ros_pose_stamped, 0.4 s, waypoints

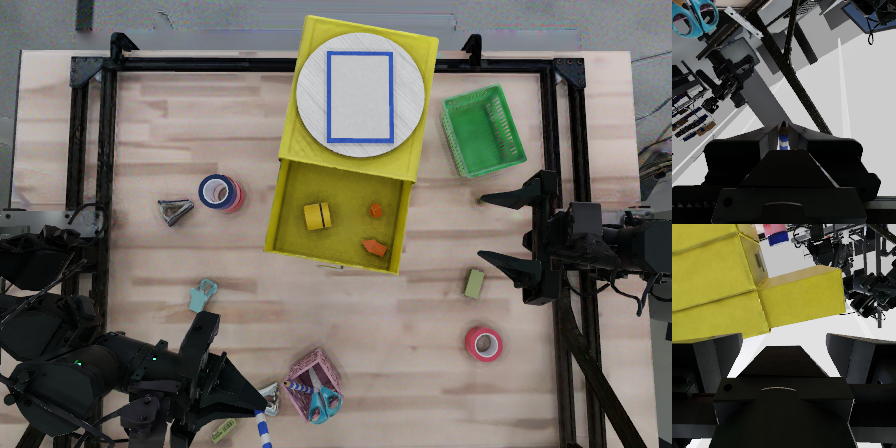R 39 -221 184, 19 98 -1, -95 19 25, 79. L -177 92 248, -31 -95 -3, 79 -28 54, 9. Camera 1 3 699, 8 -2 -100, 0 -100 2
right_pose: {position: {x: 0.0391, y: -0.2209, z: 0.1838}, orientation: {x: -0.378, y: 0.602, z: 0.512, w: 0.483}}
right_gripper: {position: 0.0790}
left_pose: {position: {x: -0.1771, y: 0.0918, z: 0.2481}, orientation: {x: 0.676, y: 0.239, z: -0.426, w: 0.551}}
left_gripper: {position: 0.0088}

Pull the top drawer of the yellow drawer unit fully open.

left_pose: {position: {x: -0.1655, y: 0.1267, z: 0.2512}, orientation: {x: 0.574, y: 0.421, z: -0.479, w: 0.513}}
left_gripper: {position: 0.0000}
